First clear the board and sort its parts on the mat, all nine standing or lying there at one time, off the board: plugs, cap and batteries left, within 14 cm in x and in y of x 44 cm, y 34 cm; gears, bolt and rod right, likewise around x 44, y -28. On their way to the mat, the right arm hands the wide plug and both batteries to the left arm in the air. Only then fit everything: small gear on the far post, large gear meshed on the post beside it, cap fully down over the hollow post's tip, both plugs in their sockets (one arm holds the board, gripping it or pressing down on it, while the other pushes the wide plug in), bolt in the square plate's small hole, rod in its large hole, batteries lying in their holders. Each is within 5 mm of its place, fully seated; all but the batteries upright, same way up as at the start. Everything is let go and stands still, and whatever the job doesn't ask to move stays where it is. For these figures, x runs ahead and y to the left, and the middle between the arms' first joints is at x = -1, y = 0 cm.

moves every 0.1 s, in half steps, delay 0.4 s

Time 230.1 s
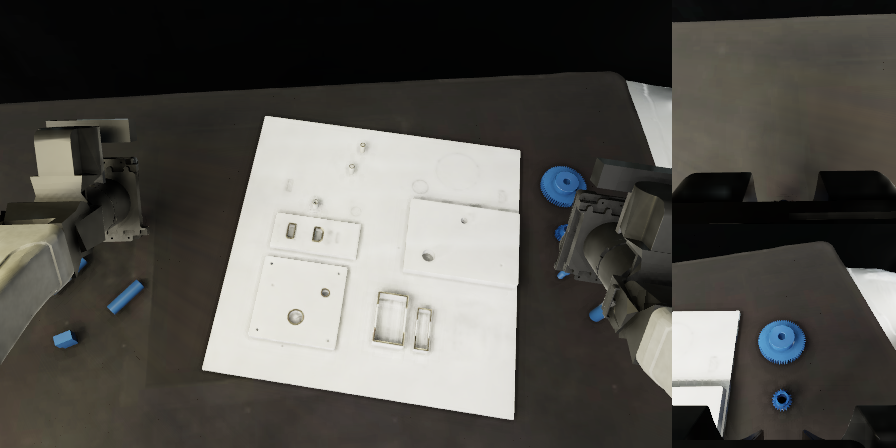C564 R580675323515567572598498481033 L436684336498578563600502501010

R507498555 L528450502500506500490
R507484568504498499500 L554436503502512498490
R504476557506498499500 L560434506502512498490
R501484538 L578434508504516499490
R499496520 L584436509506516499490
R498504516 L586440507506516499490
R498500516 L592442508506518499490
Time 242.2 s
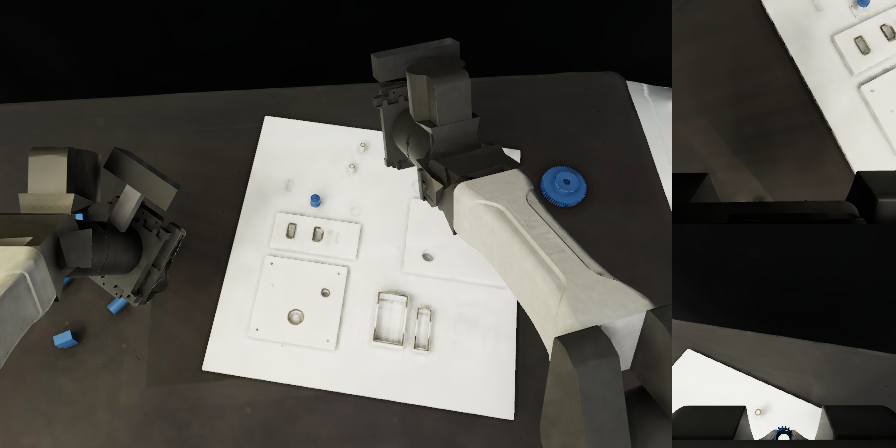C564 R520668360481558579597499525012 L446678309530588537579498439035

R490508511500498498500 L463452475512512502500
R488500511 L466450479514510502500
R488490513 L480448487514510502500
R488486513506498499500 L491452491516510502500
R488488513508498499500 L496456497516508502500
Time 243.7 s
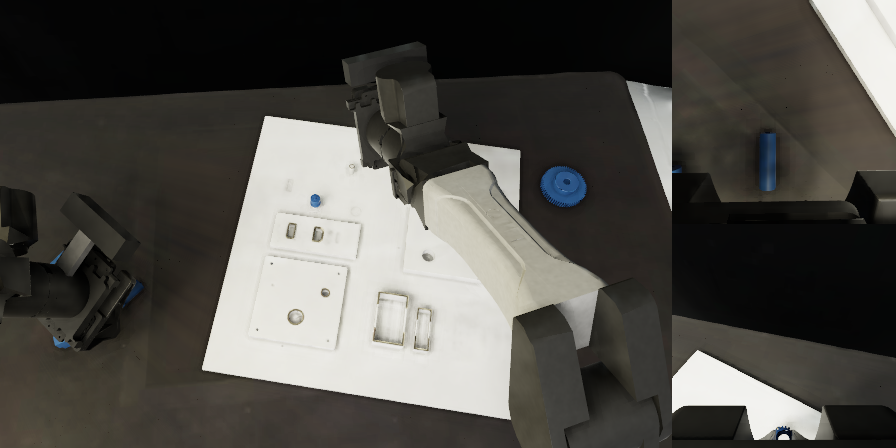C564 R514673363478558578596499528012 L433683297532591526574493433035

R496504501 L493454523524502501500
L495458520520500501500
L498472512512500500500
L501488506
hold
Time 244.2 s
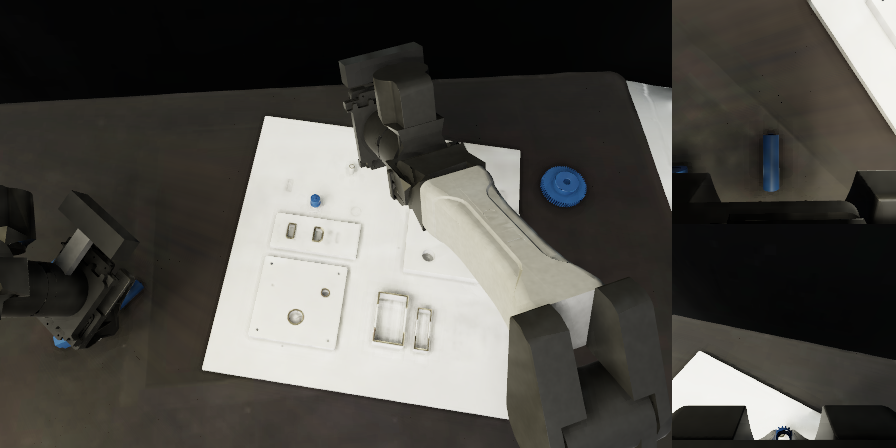C564 R513674363477558578596498529012 L433681298532590531573497432035

hold
hold
hold
hold
hold
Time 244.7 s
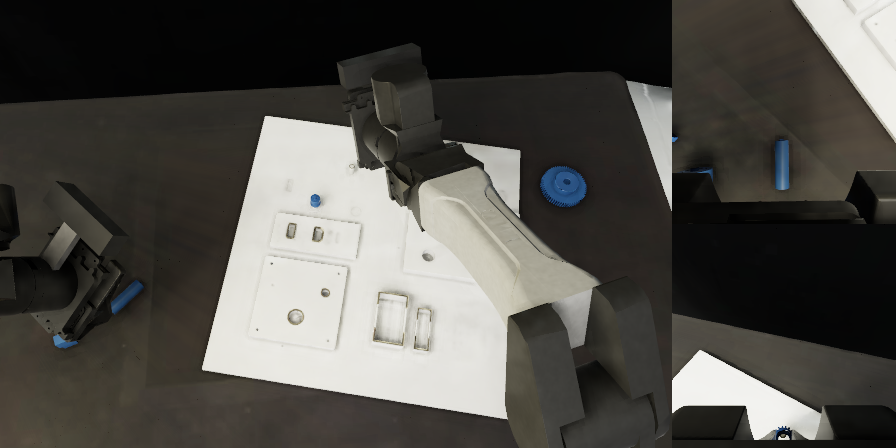C564 R513674363477558578596498529012 L432677300532587536573502432035

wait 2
R500502500 L512502514
R500506502 L524502529
R500508502 L531508540
R500512500 L537516541
R500510500 L531520528
R500508500 L517526520
R500510500 L506526515499496504500
R500512498 L500524516501496504500
R500512498 L500528514
R500512500 L499534508
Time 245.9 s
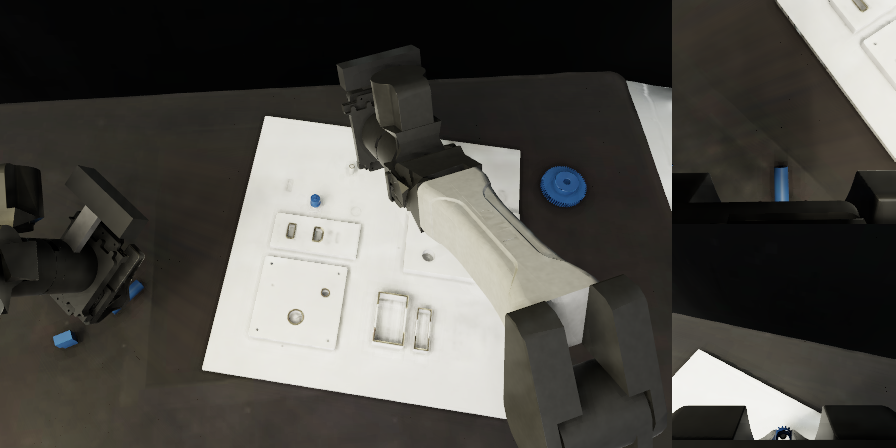C564 R512675364477557579596498529012 L437679305534587535572500431035

R500510502 L500538502497496504500
R500510502 L499542496496496503500
R500512502 L499538494494496503500
R500510502 L499534496496496503500
R500508502 L498528498496496503500
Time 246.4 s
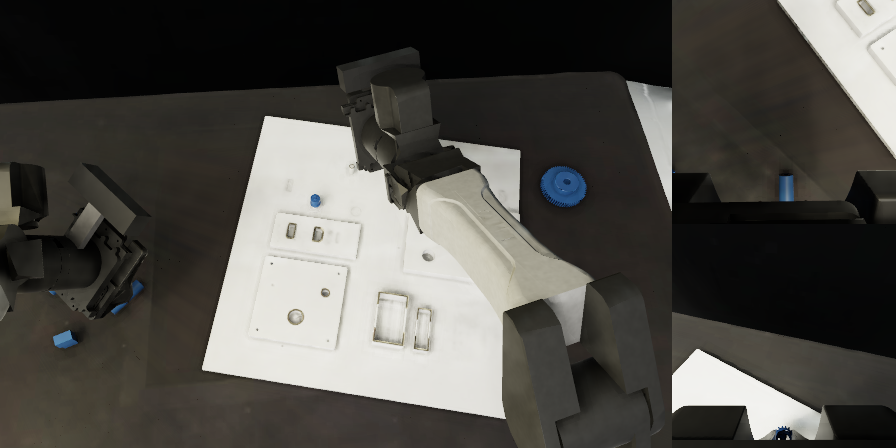C564 R512676364477557579596498529012 L437680308534586538572502431035

R502504502 L498526498496496503500
L499526496496496503500
L499526496496496503500
L499522496496496503500
L501514496
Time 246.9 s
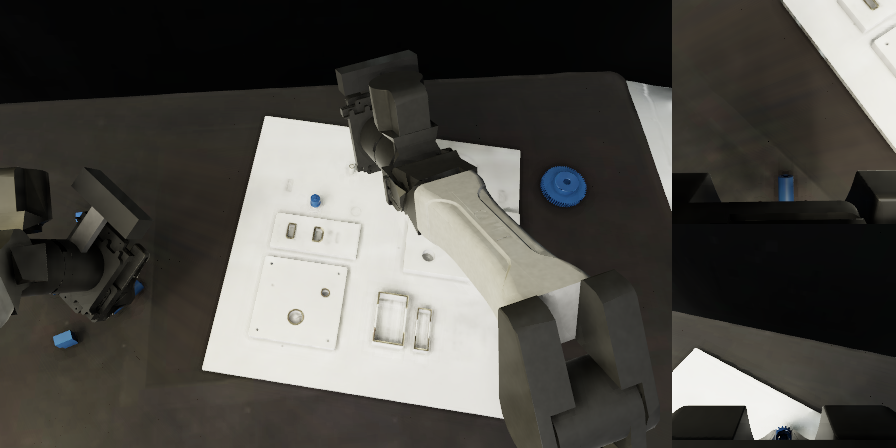C564 R512678364477557579596498530012 L437681307534587537572502431035

L500506500
R502496500
R502494500
R502494500
R502494500
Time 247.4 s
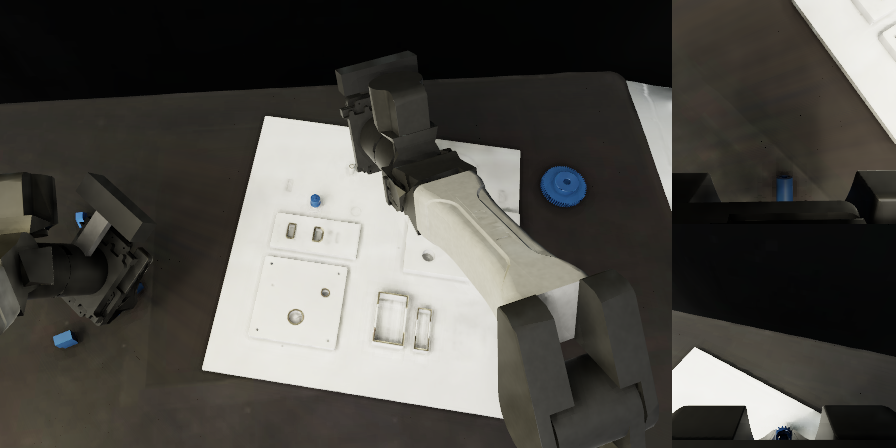C564 R512678364477557579596498530012 L437684307533587536573501432035

hold
hold
R500502500
R500508500
R500510500498500500500
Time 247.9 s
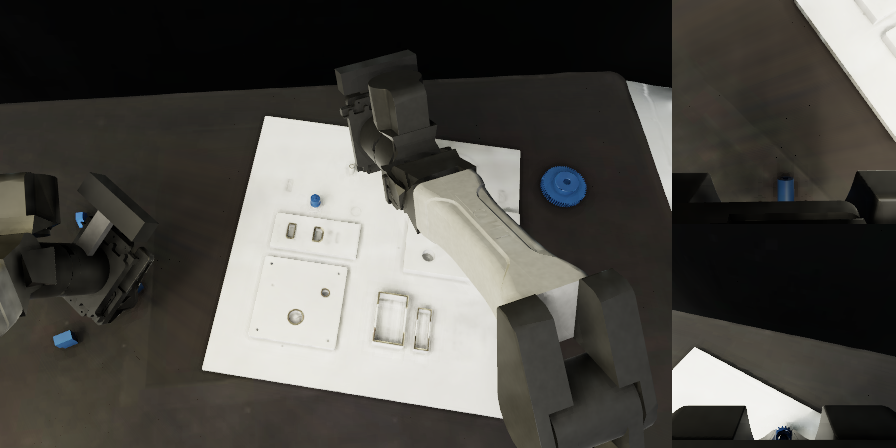C564 R512678364477558578596498530012 L437685307532588536574501432035

R500514500496500499500
R500514500492500499500
R500514500488500496500
R498514500486500496500
R498512500486500496500
R500514500488500496500
R500514500488500496500
R500512500492500497500
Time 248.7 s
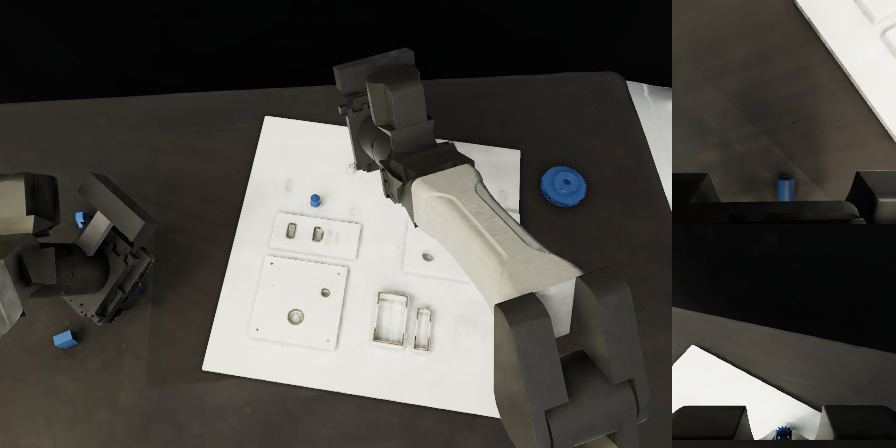C564 R512679365478562576595498530012 L437685307532588536574501432035

R500508498494500499500
R500506498
R500506498
R498508500
R498506500
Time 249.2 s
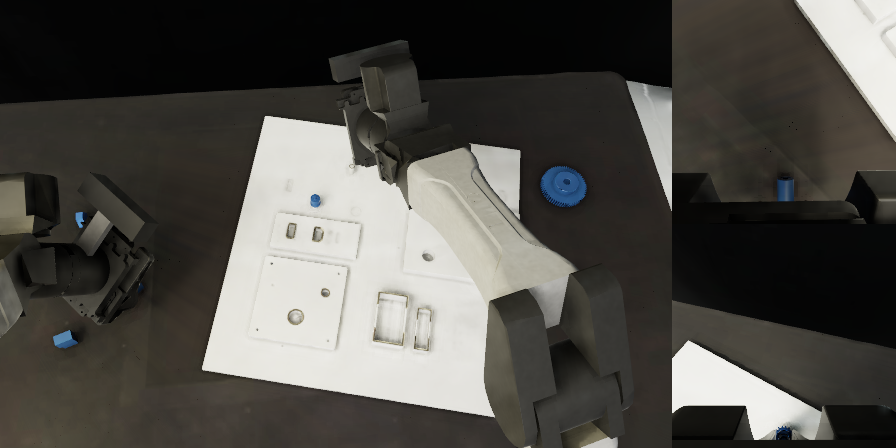C564 R512680365479567572595498530012 L437685307532588536574501432035

R498506500
R498506500
hold
hold
hold
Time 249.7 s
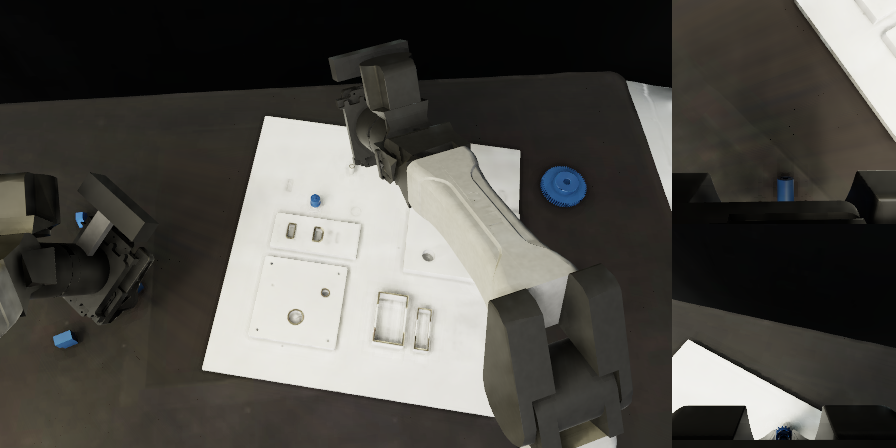C564 R512680365479567571595498530012 L437685307532588536574501432035

hold
R500500500
R500498500
R500498500
R500496500
R500494500500500500517
R500494498500500500517
R500490500500500500512 L500500500500500500472
R500486498 L500500500500500500472
R500468500 L502480500500500500485
R500450498 L502462500
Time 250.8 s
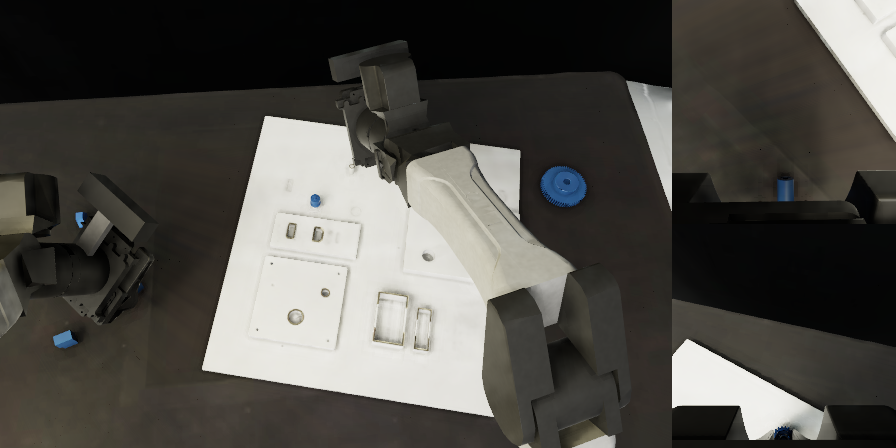C564 R512680365479567571595498530023 L437685307532588536574501432035

R525426491500506500500 L531444496500496500500
R551414481498510500500 L561424494500490500500
R577428468496514499524 L583424499504486501504
R599424469500520502525 L589430502508482499500
R613428469504524503513 L580446505508476499500
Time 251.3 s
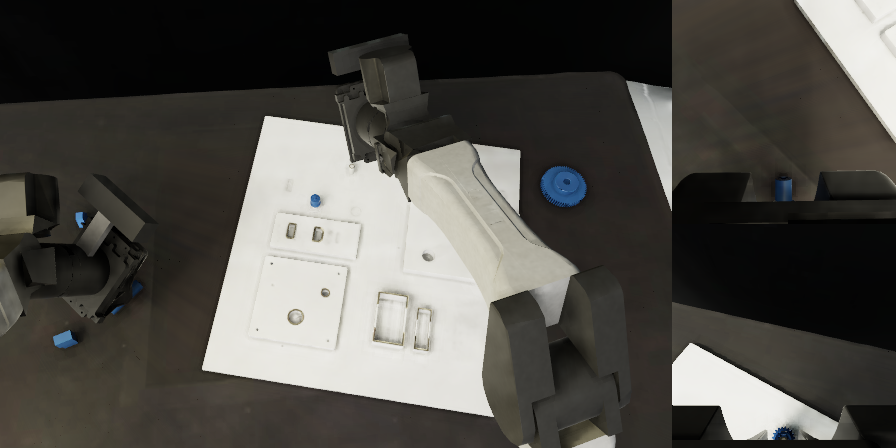C564 R512676365479567571595498530026 L438684306532588534574500432011

R586440477506518503500 L548462504506476499500
R578454478506518503500 L548472504506476499500
R576458478506518501500 L554472505508476499500
R586456473508520501500 L572470508510476499500
R574446488512518502500 L561468512512480500500
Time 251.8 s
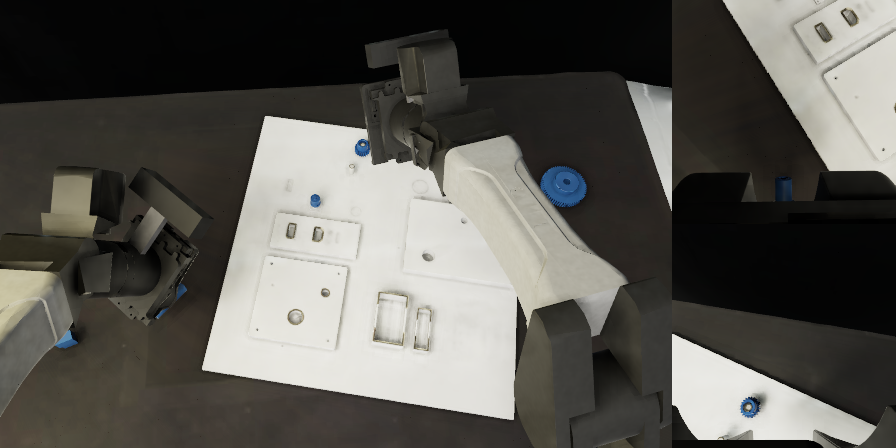C564 R527673360487572568598498521051 L456677303530589534576499435011

R582438493516520502500 L561466514512478498500
R584436493516520502500 L558466516514476498500
R591444484514520502500 L570464517514474498500
R576446490514518502500 L562462522515480496500
R576448488514518500500 L567460525515478494500
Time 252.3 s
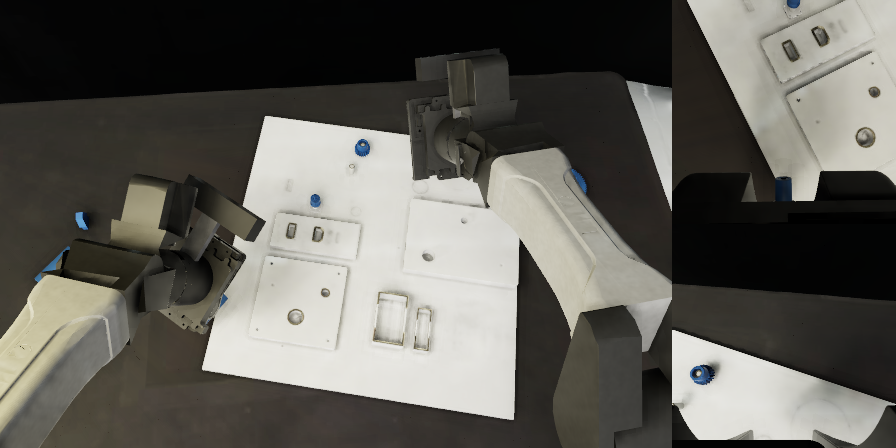C564 R540675354493576565599498513051 L469678300526591534581498441011

R579448486514518500500 L569460529517476494500
R588450479512520500500 L581462529515474496500
R574448488514516500500 L567470525513480496500
R579448486514518500500 L570478523509480495500
R579452482512516500500 L564486517506476497500
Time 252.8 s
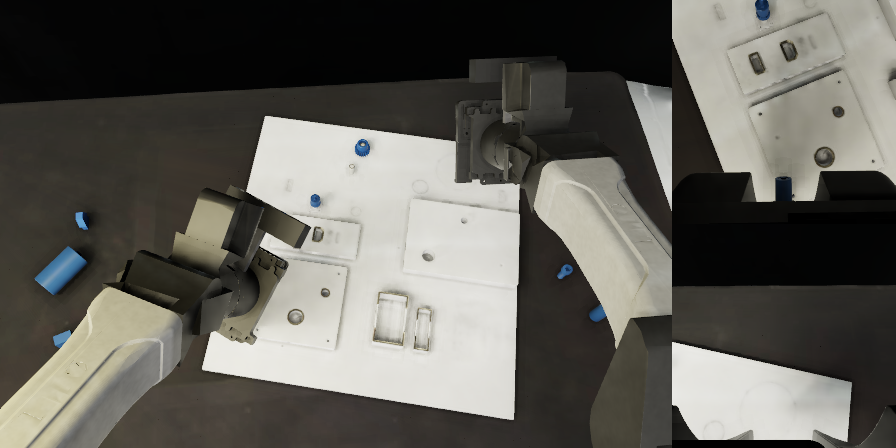C564 R553675350499577564600498503051 L480676298521590537586500450011

R586454477512518500500 L577486514504474499500
R573454484512514498500 L561486508504480499500
R569460483512514498500 L566486505502480498500
R563468484512512498500 L562490502500476500500
R567476479510512497500 L576490504500474500500
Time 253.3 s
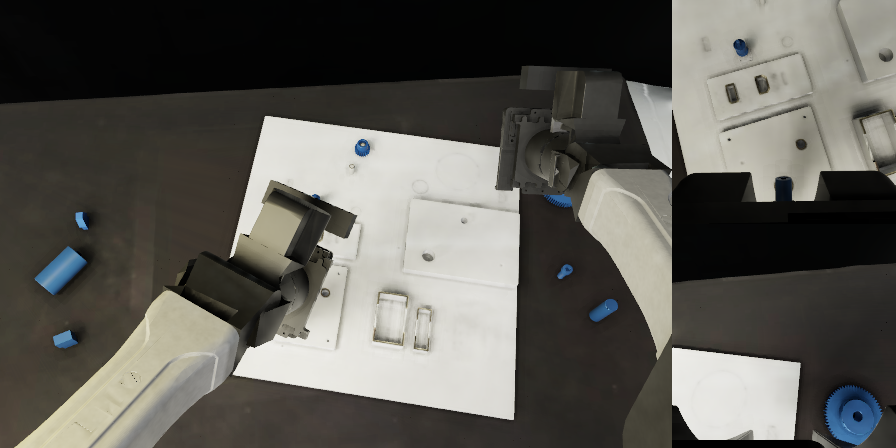C564 R569674346506578563600498492051 L495673299519588543590502457011

R556470487512510498500 L557492500498480500500
R537474495515506496500 L557492494498480500500
R518478504517500496500 L555492495498478502500
R505490505517498496500 L571492497498476502500
R505482507515498496500 L553496497498482502500
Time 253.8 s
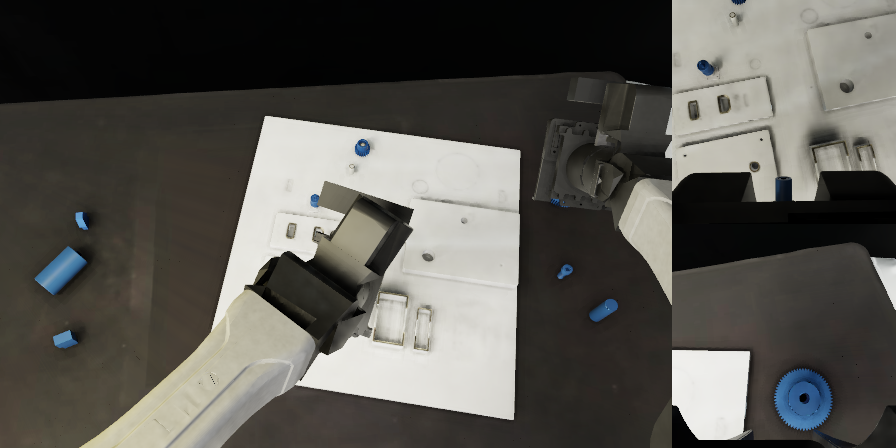C564 R581677342512580559598498482051 L512672299517587546593501464011

R507474509515498496500 L552498491498482502500
R507466511515498496500 L542500491496480503500
R507468509515498496500 L547500498497480504500
R507470505513498496500 L541500495497484504500
R505470505512498498500 L525512491497486504500
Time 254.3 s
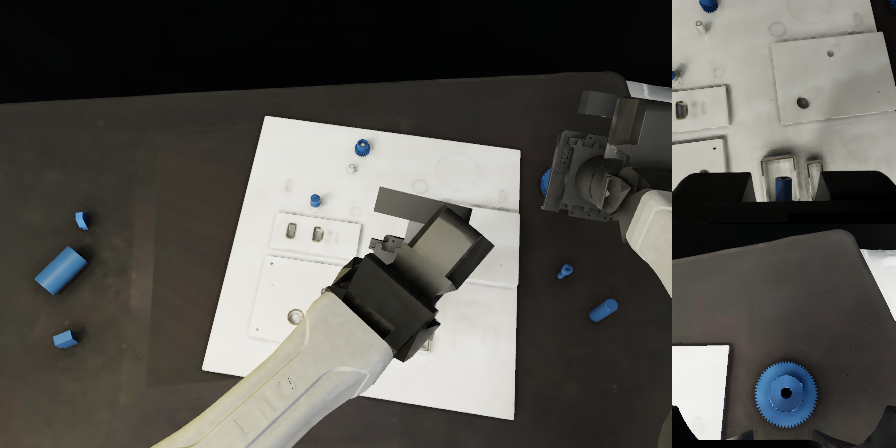C564 R582680341513579560598498481051 L524671297514587547596500472011

R506470503510500497500 L509520495497488504500
R505468505510500497500 L502526500497490504500
R505474507508500499500 L501524504497492504500
R504486503 L501526504498494502500
R502502498 L501524504
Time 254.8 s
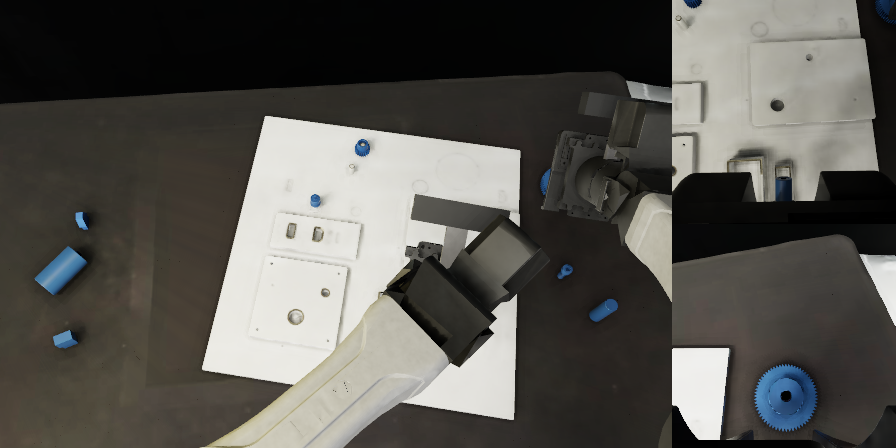C564 R583680342513577562598498482051 L533671296511587548598500478011

R501510494 L501522504
R499510494 L501528504
R499510496 L505524507
R497510496 L509514511
R497508496 L512510514504496497500
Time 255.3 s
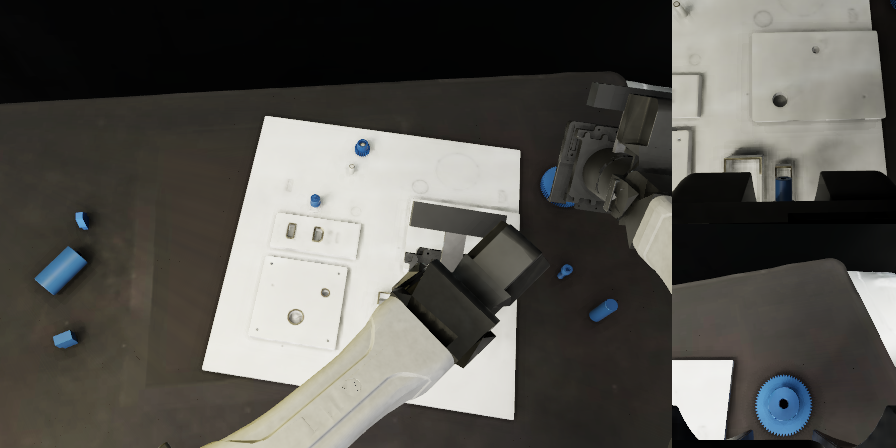C564 R584675343514574566598497482051 L532675296508588547598501481011

R499508496 L511510512504496497500
R499508496 L511510512
R499508496 L511510512
R499508496 L509510509
R499508496 L505508505
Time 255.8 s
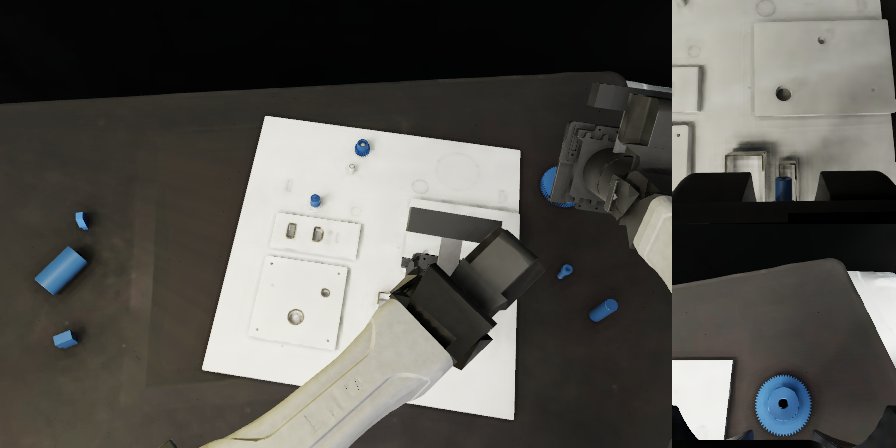C564 R583675343514574566598498482051 L531676295507589546598502481011

R499508496 L504504503
R499508496
R499508496
R500506498
R500506498
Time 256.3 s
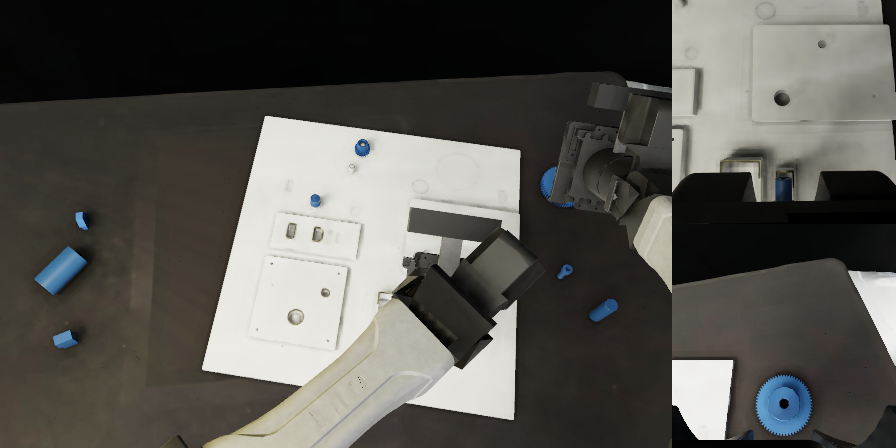C564 R583675343514574566598498482051 L533678297507588547598502482011

R500506500
R500504500
R500504500
R500504500
R500504500
